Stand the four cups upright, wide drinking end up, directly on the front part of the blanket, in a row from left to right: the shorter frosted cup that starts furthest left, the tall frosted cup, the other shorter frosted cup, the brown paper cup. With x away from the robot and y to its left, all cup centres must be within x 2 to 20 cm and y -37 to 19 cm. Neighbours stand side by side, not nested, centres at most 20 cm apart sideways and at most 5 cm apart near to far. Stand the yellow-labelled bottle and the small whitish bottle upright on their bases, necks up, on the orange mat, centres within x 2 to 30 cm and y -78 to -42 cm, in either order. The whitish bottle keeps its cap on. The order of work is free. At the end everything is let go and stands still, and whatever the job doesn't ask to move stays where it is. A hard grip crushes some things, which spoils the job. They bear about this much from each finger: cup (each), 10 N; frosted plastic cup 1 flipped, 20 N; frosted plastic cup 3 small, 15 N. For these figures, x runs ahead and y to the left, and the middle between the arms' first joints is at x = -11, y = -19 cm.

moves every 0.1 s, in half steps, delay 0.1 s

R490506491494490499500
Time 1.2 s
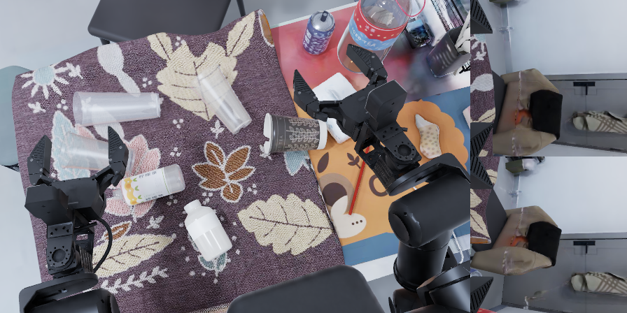C576 R534689347454525585588502547108e587719233 L427692313485526595599500515108e455722188

R480512483491478496500
R471514474486466490500e544488565
R463522466481458487500e552478587
R467522469482458483500
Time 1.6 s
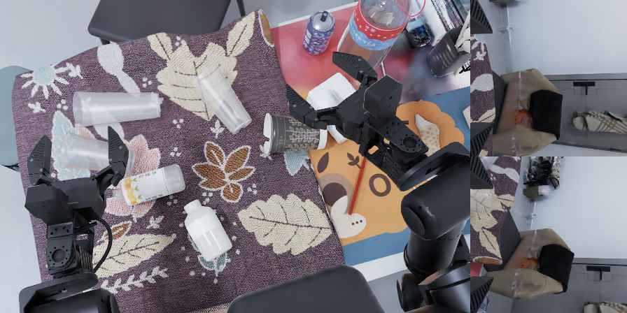C576 R528693341439536571577505564108e592717241 L427692313485526595599500515108e455722188

R465522467482460481500
R460524463483464479500
R465532460482464475500e589414605
R455540450477462469500e571398619
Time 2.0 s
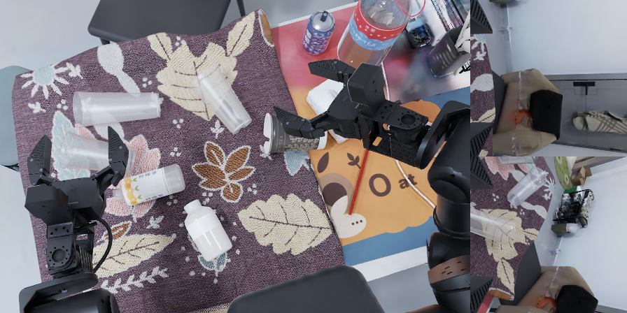C576 R519699333428552547557506582108e603708260 L427692313485526595599500515108e455722188

R451542449478468466500
R448542446480474466500
R446540443480478466500e489398602
R448542444480488464500e486388596
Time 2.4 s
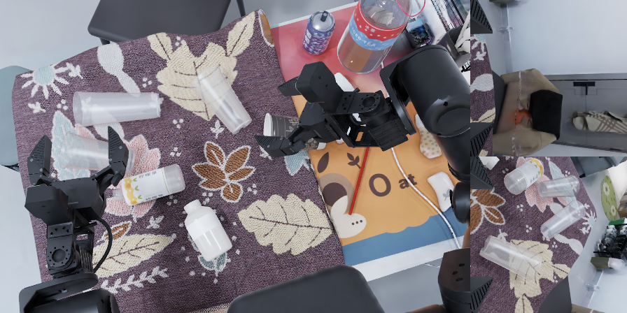C576 R508707320435573521540510591108e608691281 L427692313485526595599500515108e455722188

R456546446483494461500
R450552430478502457500
R442554419474510456500
R443558414470520455500
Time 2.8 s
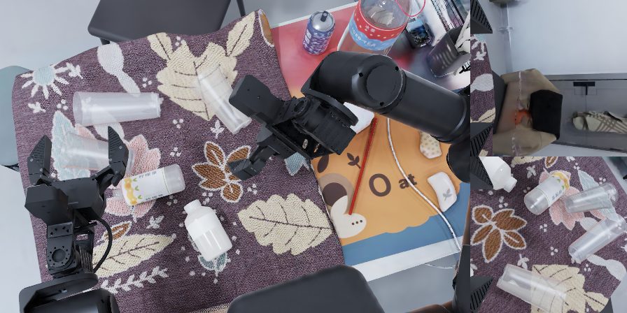C576 R498716307457590507543514589108e598674297 L427692313485526595599500515108e455722188

R445556414469528457500e393462533
R452554414468534463500e408472520
R460548422471538468500
R465544425471538474500
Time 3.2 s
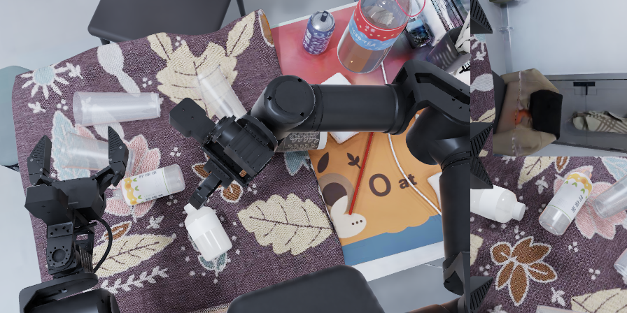C576 R487727290483598491566518573108e578669303 L427692313485526595599500515108e455722188

R467540426474536481500
R476532440481526487500e469494500
R482524450485516492500e478478507
R494510484497508495500
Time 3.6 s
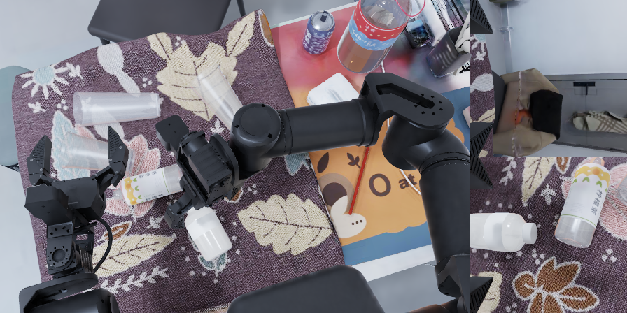C576 R481734276491597477583520552108e569672302 L427692313485526595599500515108e455722188

R500504494
hold
hold
hold
R503520488500500500481
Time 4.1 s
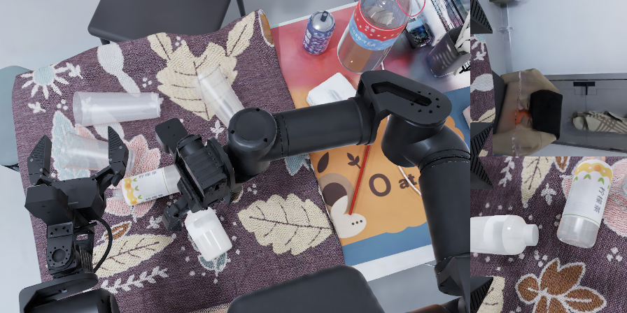C576 R481735275492597477584519550108e568670302 L427692313485526595599500515108e455722188

R507542481500502500481
R509564473498502500484
R506572475498500500493e498518493
R503564480e493510494
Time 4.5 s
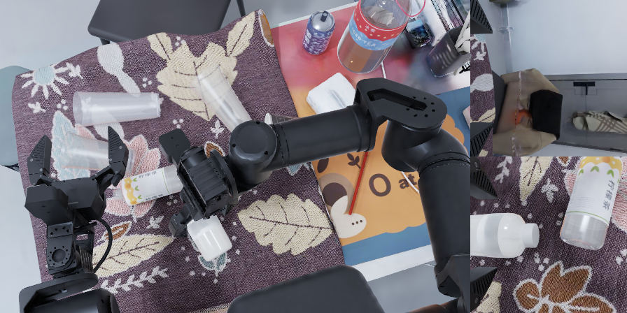C576 R481743272490597477584520550089e569673301 L427692313485526595599500515108e455722188

R503554488
R500538494
R500530492
R499516496
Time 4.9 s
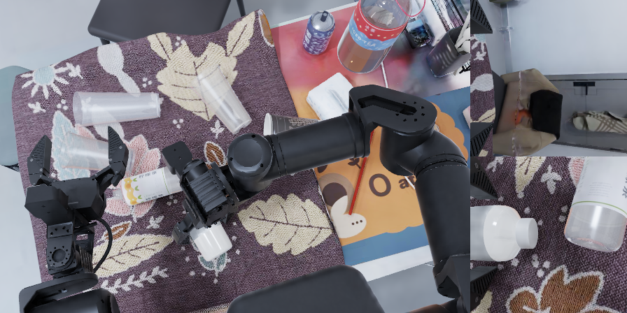C576 R481753270491597477584520550089e568676300 L427692313485526595599500515108e455722188

R501508496
hold
hold
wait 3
R500500500500500500476
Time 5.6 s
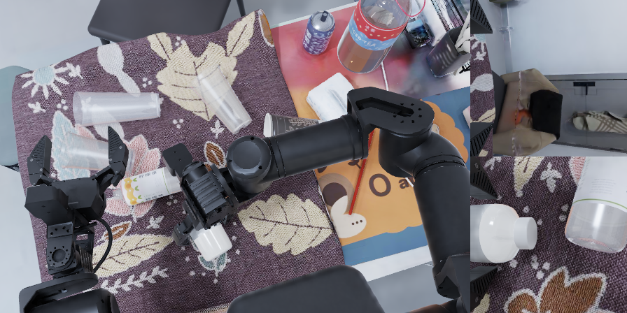C576 R481754269491597477584520550089e567676300 L427692313485526595599500515108e455722188

R500500500500500500476
R500500500500500500480
R500500500500500500492
R500500500500500498494
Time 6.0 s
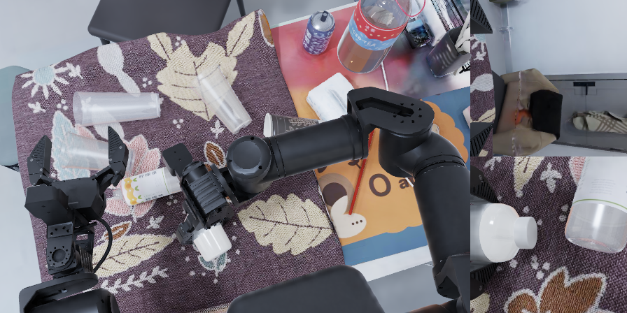C576 R481754269491597477584520550071e567676300 L427692313485526595599500515108e455722188

R500500500500500498494
R500500500500500500494
R501480502500500500504
R501458504
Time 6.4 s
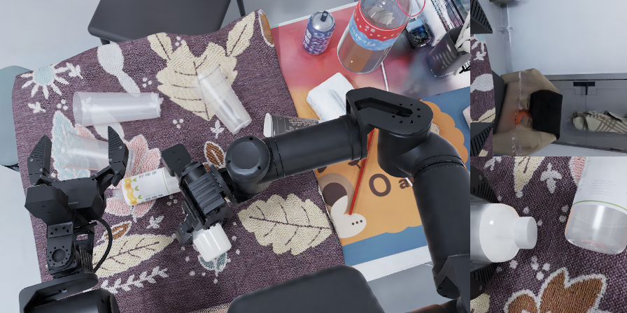C576 R481754269492597477584519550071e567676300 L427692313485526595599500515108e455722188

R498434508
R500424510
R500432510
R498442510
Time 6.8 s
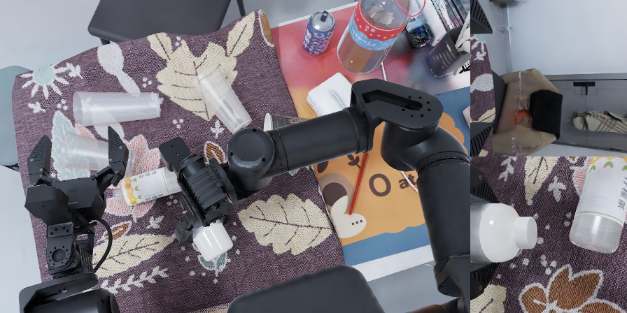C576 R482742269492597476584519550071e568672302 L427692313485526595599500515108e455722188

R499466506e504472509
R499484506e502480507
R503496505
hold
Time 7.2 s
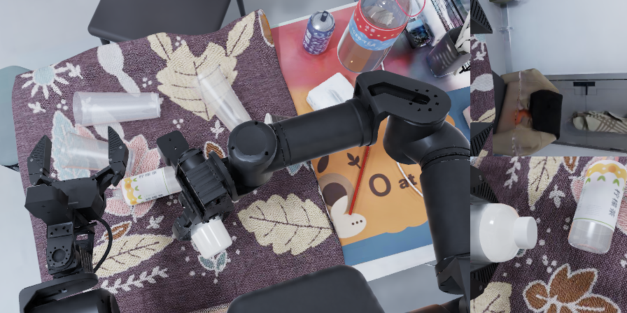C576 R481737270492597477584519550071e569668303 L427692313485526595599500515108e455722188

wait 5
R518502509509504506500
R537506517516506512500
R570506526526510521500
R591506533535512525500
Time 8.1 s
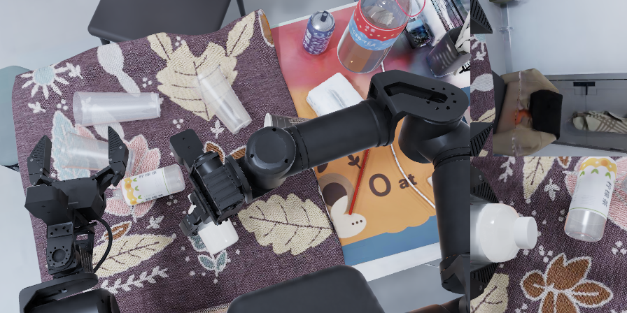C576 R486737274484598487585520549071e578668303 L427692313485526595599500515108e455722188

R610502532539514526500e661494466
R614498529540516529500e669496443
R615496525539514526500
R615498519537514524500
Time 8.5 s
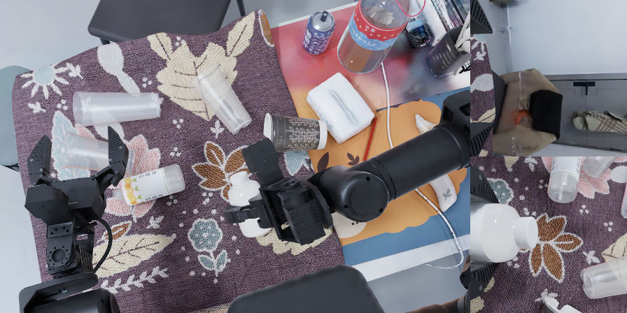C576 R506736284464591520585524547071e609667294 L427692313485526595599500515108e455722188

R610498515536514521500
R611502509533514517500
R611502509533514515500
R614502508533514515500
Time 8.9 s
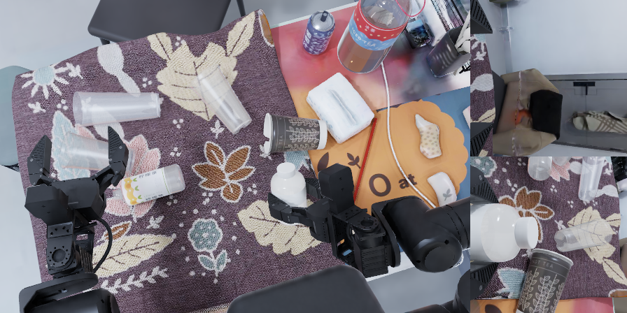C576 R526732291452572550585525547071e636662273 L427692313485526595599500515108e455722188

R622506506536514513500
R634510507538512512500
R642514501541508508500
R646514500546504507500
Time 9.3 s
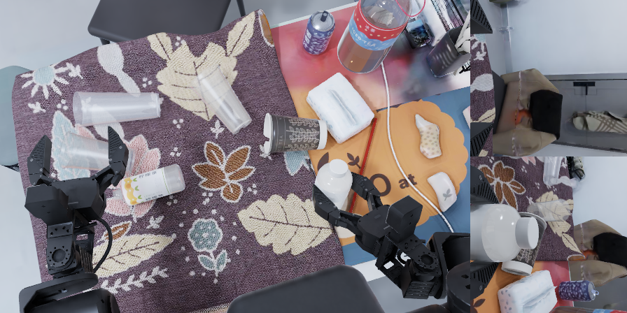C576 R549728295449546573586522546071e646654257 L427692313485526595599500515108e455722188

R631520494541496502500
R614528491536490497500
R587532491528484495500
R565542489521480491500
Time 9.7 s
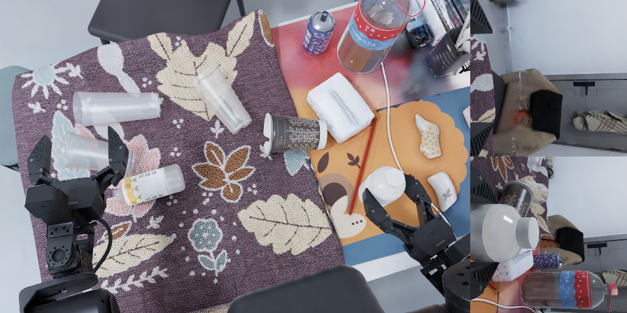C576 R574730295446521581584510553071e645658258 L427692313485526595599500515108e455722188

R541542492513482491500
R522542495508482492500e492530500
R509534496505490495500e493528496
R507532496
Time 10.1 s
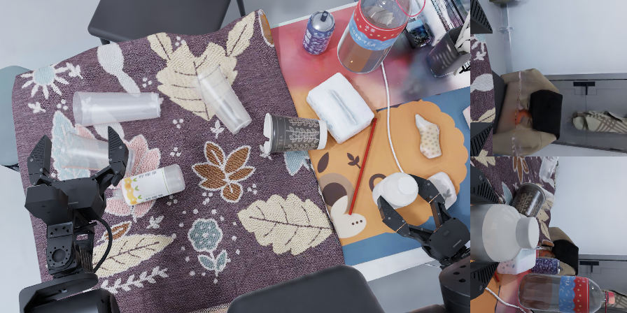C576 R582737294438517576578500563071e643664260 L427692313485526595599500515108e455722188

R500522494
R499514496
R499508496
R499504498
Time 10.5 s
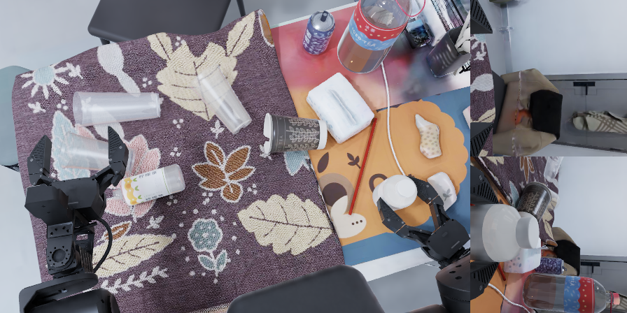C576 R582741294438517576577499563071e642667260 L427692313485526595599500515108e455722188

hold
hold
R500502498498498500537 L492512484501502496500
R500502498498498500537 L486524466502504490500
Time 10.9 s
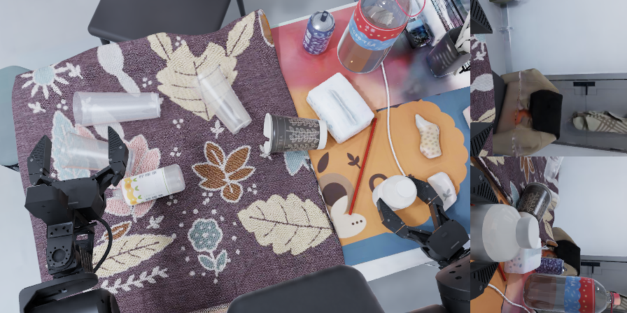C576 R582741293437517576577500564073e642668260 L427692313486525596599500515108e455722186

R503502497500500500531 L479534435504510476500
R503500497500500500514 L482532415507516465500e528478406
R510494484 L479528404503518455500e509478424
R521488472500500500500 L484528401494522451500
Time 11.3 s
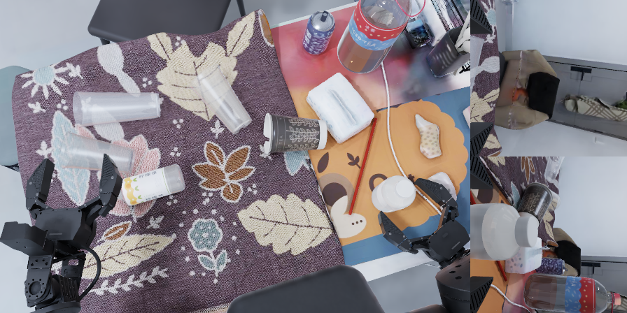C576 R583741293437517576577500564108e642667259 L428696300503521598598478501108e460720175

R535480459 L494520416486520449500
R539472450 L499516430480516450500
R539466450 L507514448472512456500e428500531
R534462455 L505516462467508461500e392468463
